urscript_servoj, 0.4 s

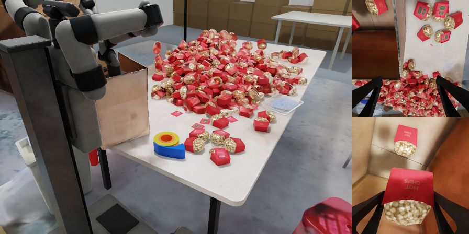R joints -98 17 -89 -124 79 67 -4, 220 54 204, 3 -1 -100, 98 18 2, 75. L joints -102 81 -74 -108 -38 -79 -40, 312 254 383, 22 -5 -98, 22 98 -1, 89. Camera -429 -899 705, 65 58 -49, 67 -74 0
servoj([-1.7111, 0.3054, -1.5519, -2.1623, 1.3762, 1.1697, -0.0765]) # right
rq_move(44) # right
servoj([-1.7868, 1.4120, -1.2855, -1.8899, -0.6578, -1.3870, -0.6914]) # left
rq_move(3) # left

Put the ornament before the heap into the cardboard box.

servoj([-1.5145, 0.0351, -1.8137, -1.9019, 1.3659, 1.0823, 0.1116]) # right
rq_move(160) # right
rq_move(2) # left
